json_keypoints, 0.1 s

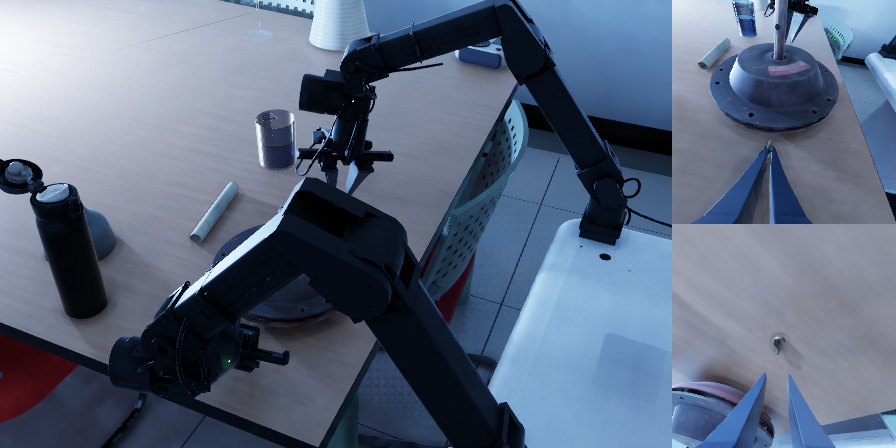R 429 -135 44, 6 17 -98, -76 -64 -16, 22. L 384 230 47, 15 -86 -48, -98 -19 2, 4. Camera -35 769 734, 37 -71 -60, -89 -46 0
{"right": {"points": [421.5, -156.0, 162.4, 444.6, -122.2, 47.7, 413.2, -148.6, 41.1]}, "left": {"points": [365.3, 333.6, 104.5, 371.8, 227.6, 47.4, 395.9, 232.1, 47.0]}}

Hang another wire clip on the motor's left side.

{"right": {"points": [438.9, -143.4, 159.0, 458.6, -129.4, 39.4, 418.1, -146.9, 38.8]}, "left": {"points": [365.1, 327.3, 103.4, 373.6, 220.0, 49.5, 393.3, 223.7, 48.9]}}
